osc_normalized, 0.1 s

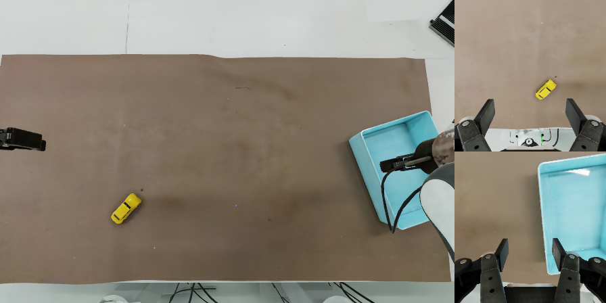R 516 -425 245, -3 -2 -100, 18 -98 1, 61. L 533 412 374, 1 0 -100, 1 -100 0, 87. Camera 454 4 867, 15 -1 -99, 1 -100 1

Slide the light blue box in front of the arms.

[-0.019, -0.039, -0.131, -0.009, -0.013, 0.045, -0.14, 0.000, 0.000, 0.000, 0.000, 0.000, 0.000, -0.99]
